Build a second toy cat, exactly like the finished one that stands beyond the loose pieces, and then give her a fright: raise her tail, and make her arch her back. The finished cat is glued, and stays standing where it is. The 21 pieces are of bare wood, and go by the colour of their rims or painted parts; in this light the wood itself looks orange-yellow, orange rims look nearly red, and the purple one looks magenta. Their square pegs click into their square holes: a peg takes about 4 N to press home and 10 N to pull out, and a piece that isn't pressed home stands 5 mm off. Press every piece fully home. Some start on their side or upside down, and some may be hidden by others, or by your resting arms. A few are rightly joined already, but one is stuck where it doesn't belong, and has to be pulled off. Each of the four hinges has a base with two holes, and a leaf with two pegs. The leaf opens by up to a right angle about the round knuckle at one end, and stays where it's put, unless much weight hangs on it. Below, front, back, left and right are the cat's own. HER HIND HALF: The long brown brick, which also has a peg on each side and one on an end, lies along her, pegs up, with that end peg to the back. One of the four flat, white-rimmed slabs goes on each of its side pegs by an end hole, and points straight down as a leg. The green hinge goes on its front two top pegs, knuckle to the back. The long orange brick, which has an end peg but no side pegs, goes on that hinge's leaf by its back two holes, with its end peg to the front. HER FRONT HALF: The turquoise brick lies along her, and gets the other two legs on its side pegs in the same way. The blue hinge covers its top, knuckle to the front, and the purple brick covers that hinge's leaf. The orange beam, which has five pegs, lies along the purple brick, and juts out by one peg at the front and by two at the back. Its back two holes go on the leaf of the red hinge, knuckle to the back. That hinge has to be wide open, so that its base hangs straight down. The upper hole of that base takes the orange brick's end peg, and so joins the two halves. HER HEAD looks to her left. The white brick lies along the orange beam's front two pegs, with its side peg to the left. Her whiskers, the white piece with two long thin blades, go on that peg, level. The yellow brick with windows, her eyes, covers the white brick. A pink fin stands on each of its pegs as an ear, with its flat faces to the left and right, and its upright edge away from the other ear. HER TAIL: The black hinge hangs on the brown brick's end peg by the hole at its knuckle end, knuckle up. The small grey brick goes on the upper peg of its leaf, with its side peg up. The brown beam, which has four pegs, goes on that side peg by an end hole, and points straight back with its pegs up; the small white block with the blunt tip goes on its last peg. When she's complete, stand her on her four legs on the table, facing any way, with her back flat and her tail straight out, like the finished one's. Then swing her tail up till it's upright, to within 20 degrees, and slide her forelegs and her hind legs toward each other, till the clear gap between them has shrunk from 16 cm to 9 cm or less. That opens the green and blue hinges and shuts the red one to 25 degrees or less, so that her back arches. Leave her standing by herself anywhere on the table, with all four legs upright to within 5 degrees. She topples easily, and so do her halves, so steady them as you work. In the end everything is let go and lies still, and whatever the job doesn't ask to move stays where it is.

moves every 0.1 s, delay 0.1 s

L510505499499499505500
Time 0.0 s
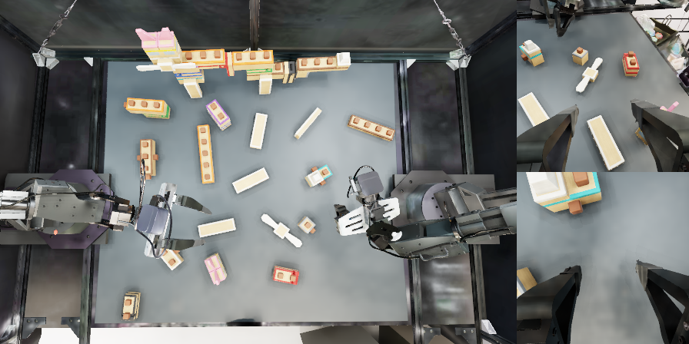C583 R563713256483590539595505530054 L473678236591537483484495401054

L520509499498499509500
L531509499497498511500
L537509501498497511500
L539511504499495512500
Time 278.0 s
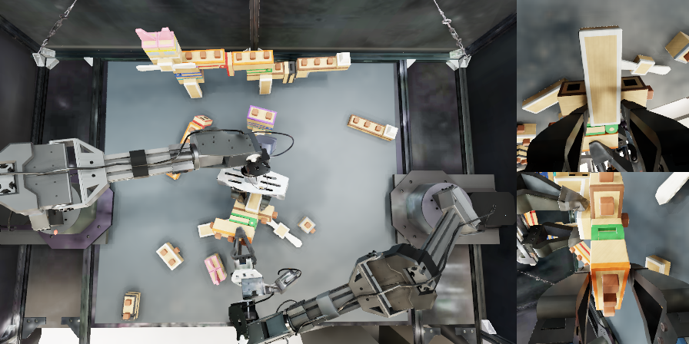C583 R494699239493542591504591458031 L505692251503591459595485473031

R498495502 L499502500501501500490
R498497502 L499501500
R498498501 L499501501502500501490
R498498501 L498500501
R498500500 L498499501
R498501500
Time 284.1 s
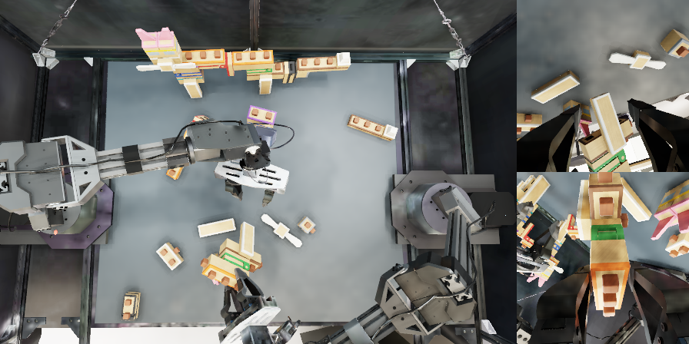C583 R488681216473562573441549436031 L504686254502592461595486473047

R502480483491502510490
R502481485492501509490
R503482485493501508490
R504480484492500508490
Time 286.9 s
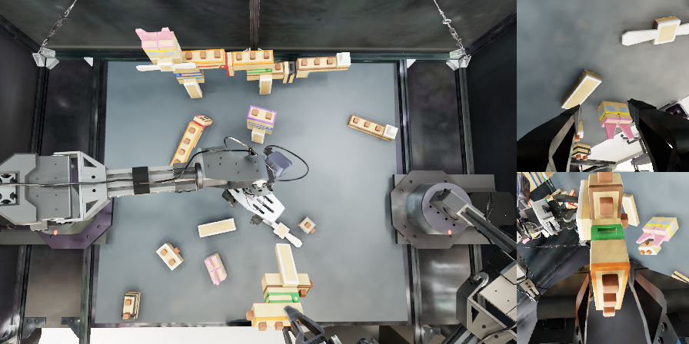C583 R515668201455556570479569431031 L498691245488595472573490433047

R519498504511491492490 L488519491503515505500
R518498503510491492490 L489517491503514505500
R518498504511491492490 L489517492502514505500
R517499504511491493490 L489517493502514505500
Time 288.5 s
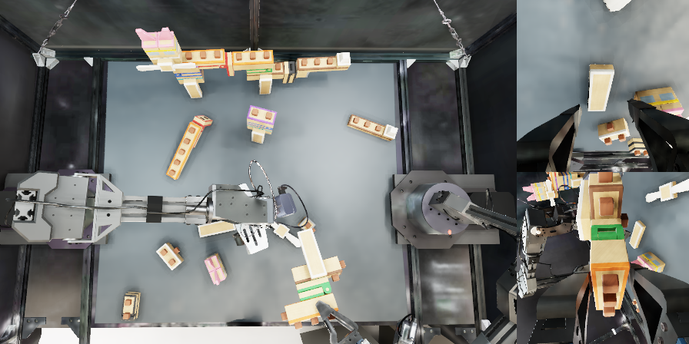C583 R531666206447543574516590459031 L490699237471595489531498405047

R507501503505497497490 L492514498501504504500
R506501502505496497490 L492513497501504504500
R506501502505497497490 L492513498501504504500
R506501502504497497490 L492513498501504504500
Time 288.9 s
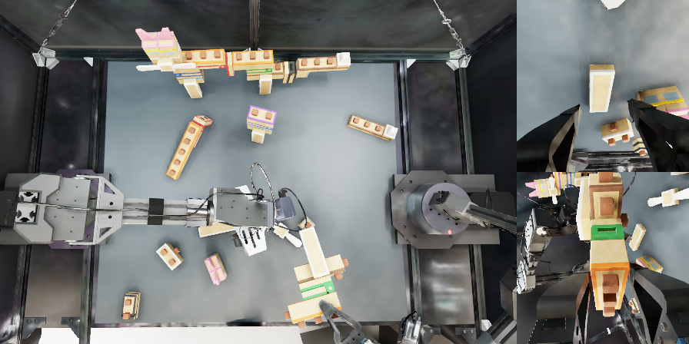C583 R532665207446541574519591464031 L489701236470595491527499404047

R505502502503498498490 L493512498501504504500
R504501502503498498490 L493512498501503504500
R503502501502499499490 L492512498501503504500
R502502501 L493512498500503503500
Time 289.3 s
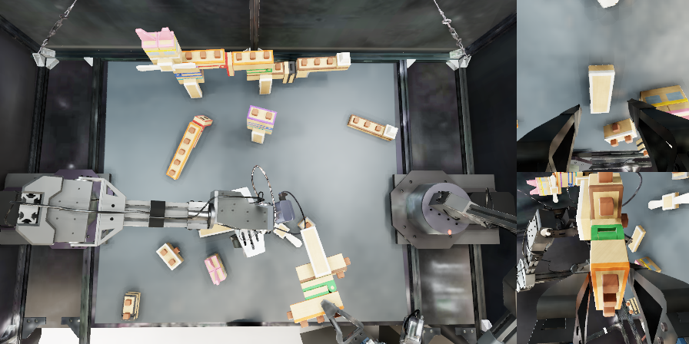C583 R533665207446540574521591465031 L489702236469595492525500403047

R502502501 L492512498501503503500
R502502501 L493512499501503503500
R502501500 L492512498501504503500
L493512499501504504500
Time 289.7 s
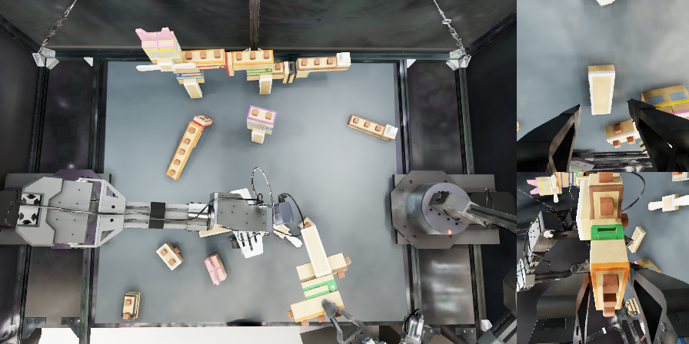C583 R534666207446540574522592466031 L488703235468595493522500402047

L493512498501503504500
L493511499500502503500
L494509499500501503500
L495508500
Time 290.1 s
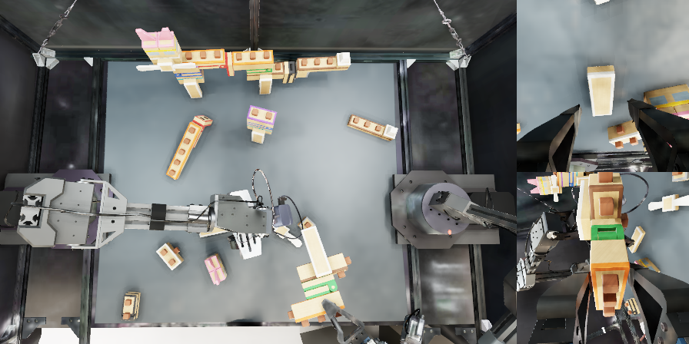C583 R534666207445540574522592467031 L487704235468594494519501402047

L495507500501500503500
L495508499
L496506499
L497504499
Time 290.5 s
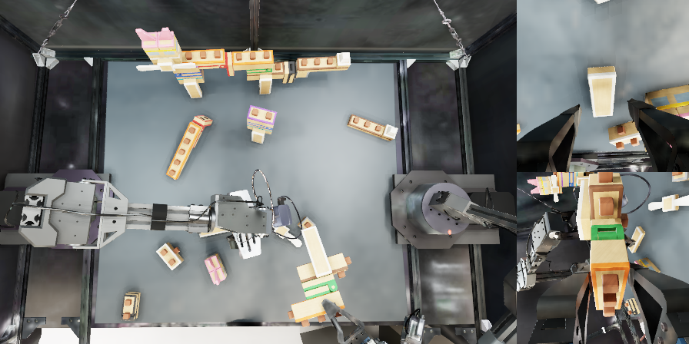C583 R534666207445540574522592467031 L486705235466594494519501402047

L498503500
L499502500
hold
hold
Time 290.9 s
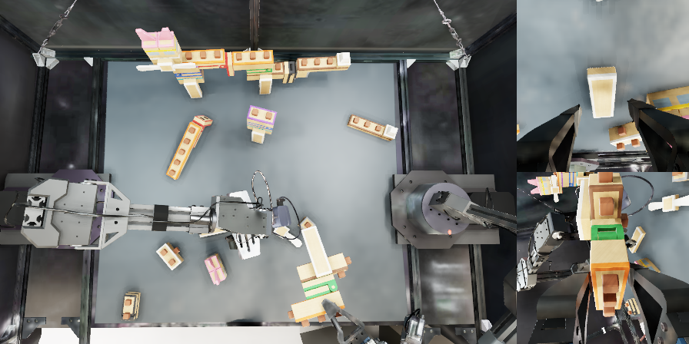C583 R534666207446540574522592467031 L486706235465594495519502402047

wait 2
L499503500
L497507499499501500500
L496510499
L497511498
L497511498
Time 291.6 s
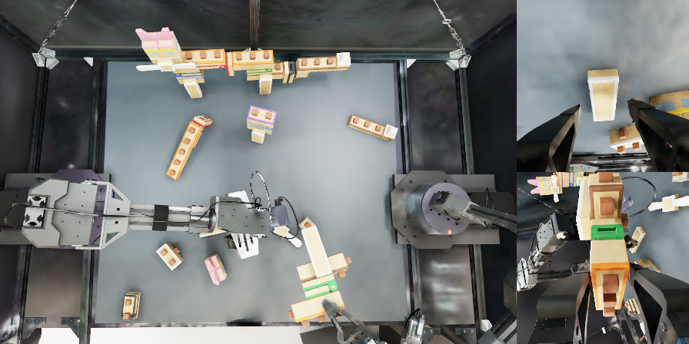C583 R534666207446540574522592467031 L485708235465594495519502402047

L497511498
L497509498
L498506498
L498506499
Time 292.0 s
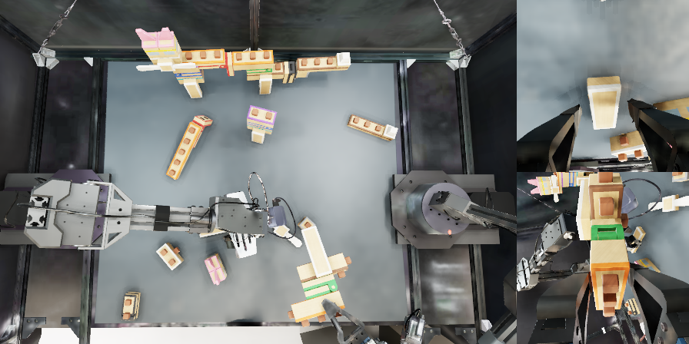C583 R534666207446540574522592467031 L484712234465594495519502402047

L498507498
L497508498
L498506498
L499503499
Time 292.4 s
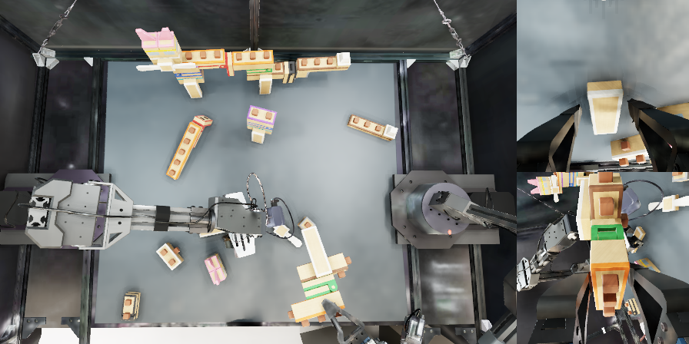C583 R534666207446540574522592467031 L483714234465594495519502402047

L500501499
hold
hold
L500500499499501500460
L500500499499501500460
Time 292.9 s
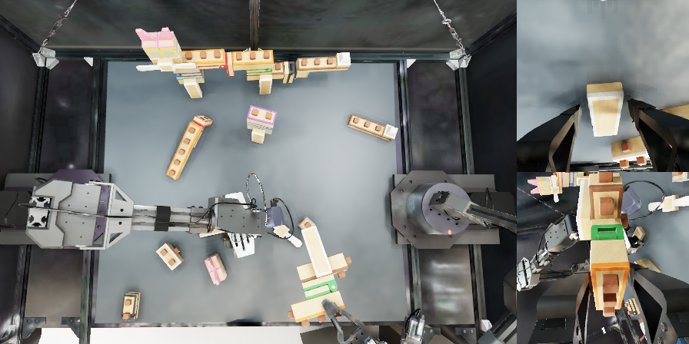C583 R534666207446540574522592467031 L483714234465594495519501402047

L500500499500500500465
L500500499500500500470
L500500499500500500470
L500500499500500500470
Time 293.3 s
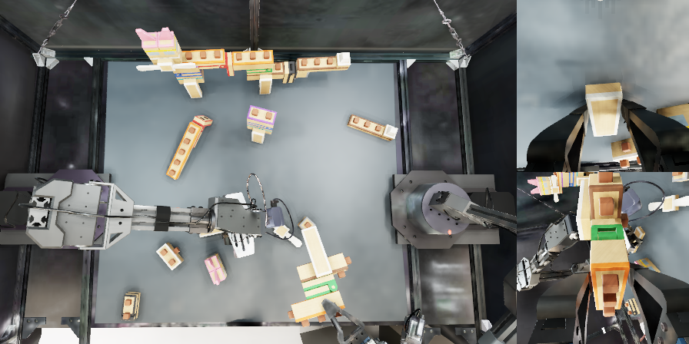C583 R534666207446540574522592467031 L483714234465594494518501402031

L500494500500500499490
L501488500499501497490
L501482500499501496490
L502482500499501496490
L502480500499501495490
L501479500499501494490
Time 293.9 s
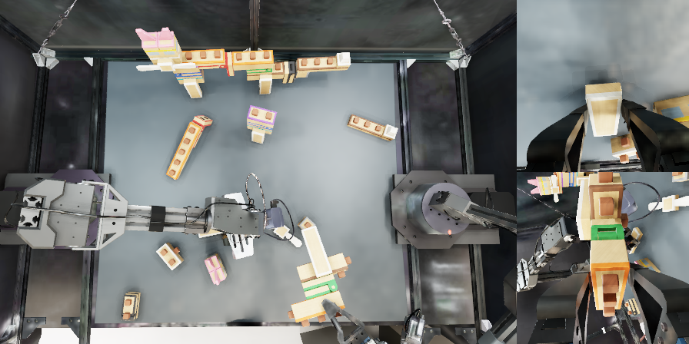C583 R534666207446540574522592467031 L483711234467594494517500401031

L501477500498502493490
L503479500498502494490
L502479501499502493490
L501479501499502492490
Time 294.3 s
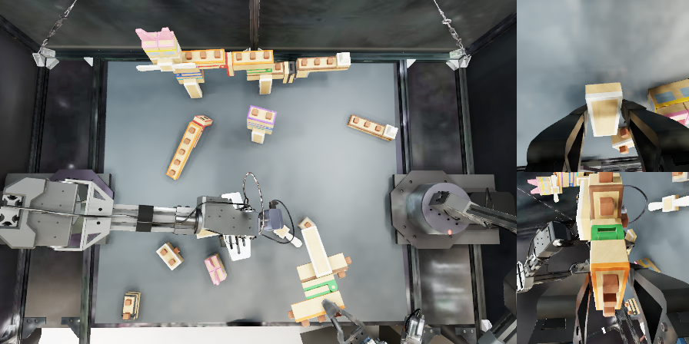C583 R534666207446540574522592467031 L482706233471596493515498401031

L501476500498502491490
L501478500498502491490
R498501501499500501490 L501479500498502491490
R496502502497501503490 L501478501498503490490
